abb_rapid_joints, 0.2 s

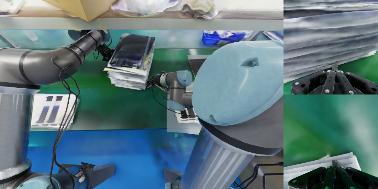R joints 90 -57 122 -185 -53 -46, 589 -15 30, 40 60 -69, -83 55 0, 0. L joints 87 -28 44 -81 -131 -54, 755 227 33, -35 -64 -69, -88 48 0, 0. Camera 130 -8 654, 49 2 -87, 6 -100 1
T_ROB_R: MoveAbsJ [89.7,-57.2,122.5,-185.1,-52.9,-46.4], vmax, fine, tool0;
T_ROB_R: g_MoveTo 0.0;
T_ROB_L: MoveAbsJ [87.2,-28.3,44.3,-81.3,-131.0,-54.4], vmax, fine, tool0;
T_ROB_L: g_MoveTo 0.0;

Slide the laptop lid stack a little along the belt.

T_ROB_R: MoveAbsJ [93.0,-56.6,122.0,-188.5,-55.1,-41.7], vmax, fine, tool0;
T_ROB_L: MoveAbsJ [88.2,-25.2,38.5,-76.8,-130.8,-52.4], vmax, fine, tool0;
